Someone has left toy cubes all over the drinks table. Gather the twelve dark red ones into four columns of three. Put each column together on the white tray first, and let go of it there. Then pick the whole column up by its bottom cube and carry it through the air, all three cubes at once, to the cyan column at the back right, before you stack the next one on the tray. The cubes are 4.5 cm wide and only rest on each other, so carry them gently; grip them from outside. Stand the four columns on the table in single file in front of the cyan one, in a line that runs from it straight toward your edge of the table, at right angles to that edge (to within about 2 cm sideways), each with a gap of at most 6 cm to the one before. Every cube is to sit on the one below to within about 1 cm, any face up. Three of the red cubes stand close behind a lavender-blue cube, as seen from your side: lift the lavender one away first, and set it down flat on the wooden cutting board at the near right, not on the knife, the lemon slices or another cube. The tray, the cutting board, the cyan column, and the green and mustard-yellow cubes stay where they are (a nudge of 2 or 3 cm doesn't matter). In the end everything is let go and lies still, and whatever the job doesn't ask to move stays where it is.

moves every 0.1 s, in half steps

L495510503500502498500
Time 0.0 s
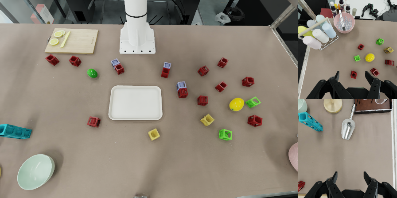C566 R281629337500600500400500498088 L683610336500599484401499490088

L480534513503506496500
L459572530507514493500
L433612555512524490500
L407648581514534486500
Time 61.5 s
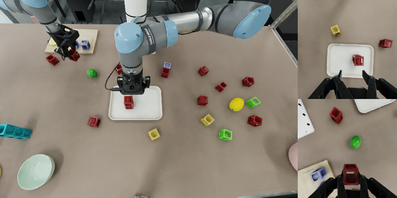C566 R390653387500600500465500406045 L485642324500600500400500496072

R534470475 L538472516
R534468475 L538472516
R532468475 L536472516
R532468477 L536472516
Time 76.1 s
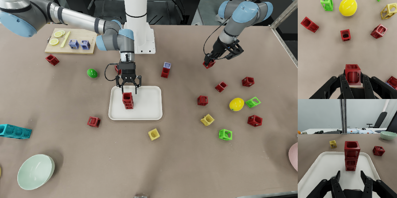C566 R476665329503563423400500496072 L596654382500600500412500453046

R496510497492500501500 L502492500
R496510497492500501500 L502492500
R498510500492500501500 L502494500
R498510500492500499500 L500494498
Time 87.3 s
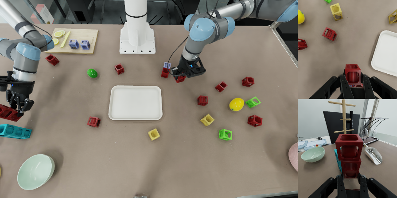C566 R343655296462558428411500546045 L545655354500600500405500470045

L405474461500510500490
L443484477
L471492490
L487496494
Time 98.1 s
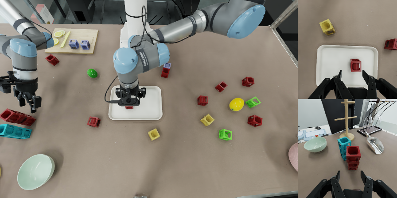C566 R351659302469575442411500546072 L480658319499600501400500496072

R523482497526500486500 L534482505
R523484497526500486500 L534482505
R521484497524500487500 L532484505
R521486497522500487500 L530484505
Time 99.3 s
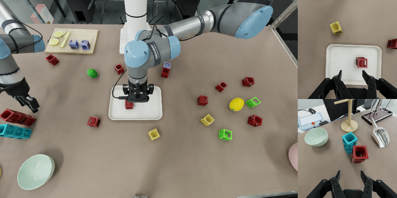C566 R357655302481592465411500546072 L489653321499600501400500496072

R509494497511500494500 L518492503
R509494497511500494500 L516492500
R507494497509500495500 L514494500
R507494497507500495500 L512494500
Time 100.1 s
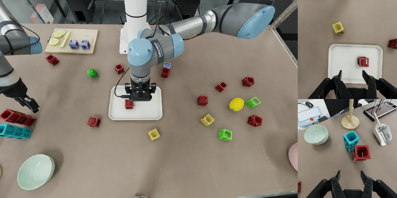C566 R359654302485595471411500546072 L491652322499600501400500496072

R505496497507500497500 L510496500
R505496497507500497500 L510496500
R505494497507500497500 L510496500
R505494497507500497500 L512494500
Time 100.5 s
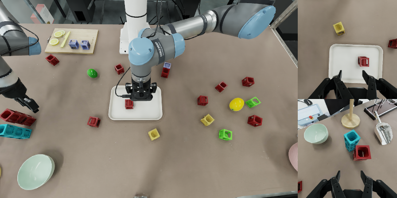C566 R359654302486596474411500546072 L492651322499600501400500496072

R504494499507500497500 L512494500
R504496499507500497500 L512494500
R504496499505500497500 L510496500
R504496499 L508498499
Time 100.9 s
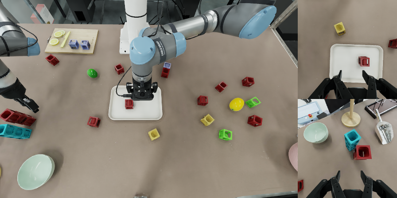C566 R360654302487596476411500546072 L493651322499600501400500496072

R503498496 L506498499
L504500499
hold
hold
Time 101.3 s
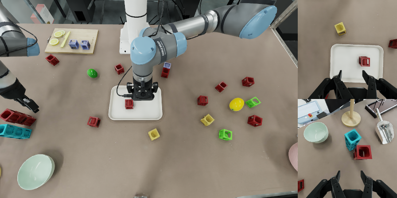C566 R360653302488597477411500546072 L494651322500600501400500496072

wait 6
L513504496
L551512485500502498500
L610526470501504496500
L683538457499508496500
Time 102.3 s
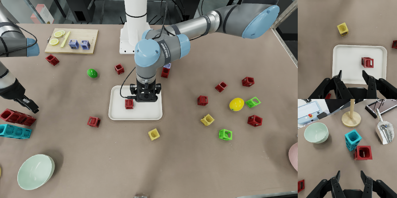C566 R360653301488597477411500546072 L500652321500600501400500497072

L759546448499510496500
L721538459499508496500
L773536461501510496500
L706524475500508498500
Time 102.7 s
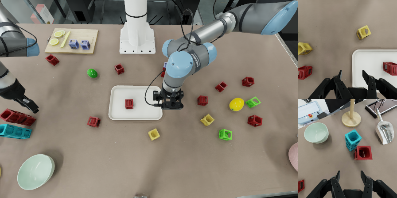C566 R360653301488597477411500546072 L528657315502600501400502500072

L768522480500510498500
L708514489500508498500
L777510502500510498500
L716506504500508498500
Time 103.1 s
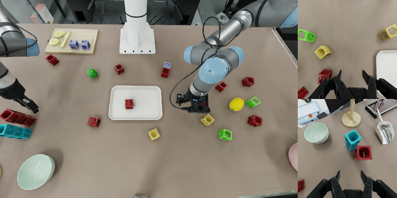C566 R360653301488597477411500546072 L557660313503600501400503504072

L783498525500510498500
L719496523500506500500
L782484549500508500500
L716484543500506500500
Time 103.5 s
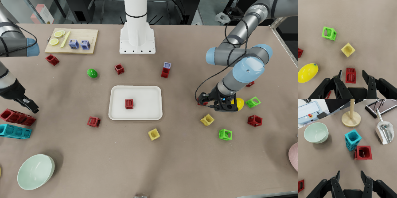C566 R360653301488597477411500546072 L588660316504600501400504507072

L770472573502510500500
L705476562502508500500
L751464593500510502500
L689472575500506502500
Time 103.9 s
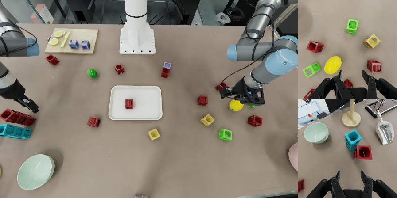C566 R360653301488597477411500546072 L617657324504600502401504511072

L722460609499508504500
L736450639499510504500
L690456618499508504500
L691450638499508504500
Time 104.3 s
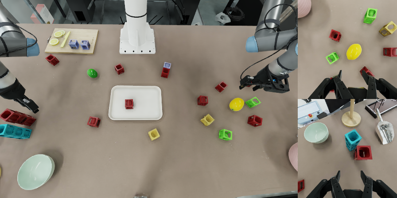C566 R360653301488597477411500546072 L643652338503600501401502514072

L674448646497508504500
L661446650497508506500
L637450640497508506500
L599460610497506504500
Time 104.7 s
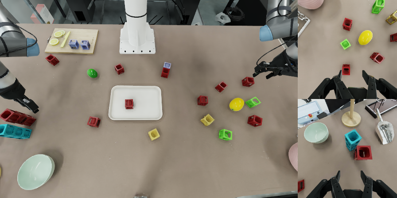C566 R360653301488597477411500546072 L663646355501600500401501517072

L562474574
L534484544
L517492523
L507496509
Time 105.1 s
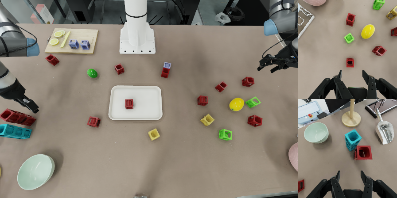C566 R360653301488597477411500546072 L669644362500600500402500518072

L501498504
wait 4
R517506494502498498500
R560520481509492497500
R627538463515482496500
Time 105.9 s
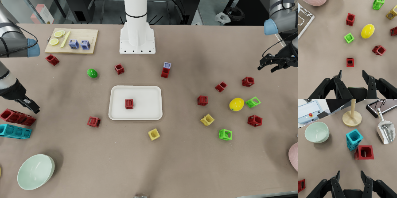C566 R363654301489597478411500545072 L669643362500600500402500518072

R702556448523472493500
R770560442530464490500
R729548456526470492500
R759538462528466492500
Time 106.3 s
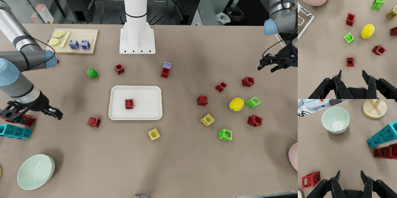C566 R389661294494599487406499534072 L669643362500600500402500518072

R767526476528466492500
R711518483521474493500
R705508493519474493500
R664502499515480494500
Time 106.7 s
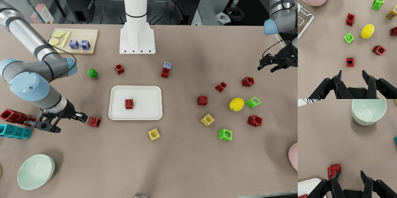C566 R416663292498600496402499522072 L669643362500600500402500518072

R617500502511486496500
R575500501507492497500
R540500502504496499500
R520502501
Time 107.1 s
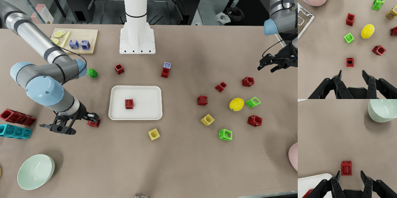C566 R427663292500600500402500518072 L669643362500600500402500518072

R510502500
R506502501
hold
hold
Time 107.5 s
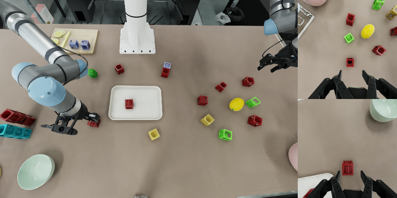C566 R428663292500600500402500518072 L669643362500600500402500518072

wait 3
R500502498 L500510500
R504506499 L500522500
R506508499 L500532500
R510510498 L500540500
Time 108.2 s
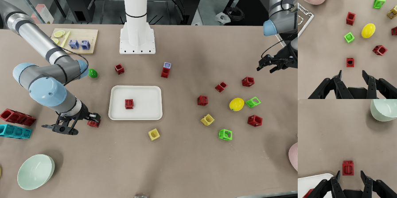C566 R428664292500600500402500517072 L669645362500600500402500518072

R510510498 L500542500
R512512498 L500544500
R510512498 L498546500
R509514497 L498546498
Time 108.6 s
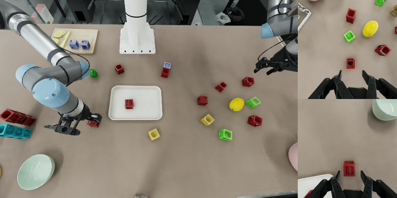C566 R430665292500600500402500517072 L669651362500600500402500518072

R506514499 L498546498
R504516499 L498546498
R502516498 L498546500
R502516498 L498546500
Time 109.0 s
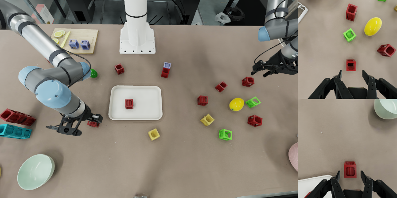C566 R430667292500600500402500517072 L669656362500600500402500518072

R500516498 L498546500
R500516500 L500546500
R500518500 L500546500
R500518500 L500546500
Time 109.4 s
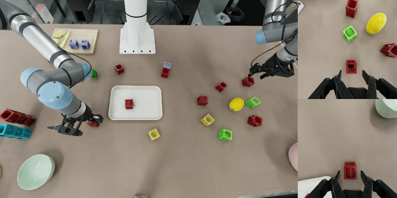C566 R430669292500600500402500517072 L669662362500600500402500518072

R500518500 L498546498
R500516498 L498546498
R502516498 L498546498
R502516498 L498546500
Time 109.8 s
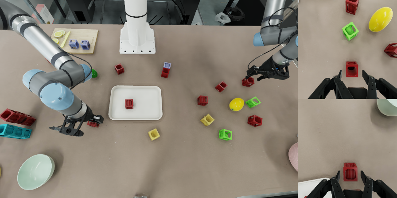C566 R430671292500600500402500517072 L669667362500600500402500518072

R502518498 L498546500
R500518500 L498546500
R500520500500498500488 L498542500500500500488
R500522500500498500488 L498538498500500500488
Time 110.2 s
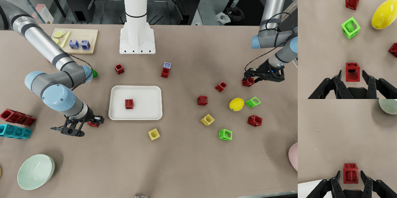C566 R430674292500600500402500517072 L669673362500600500402500518072

R500516498500498500488 L498524498500500500488
R500508498 L498512498
R500502498500500500460 L498504498500500500460
R500500498500500500460 L498500500500500500460
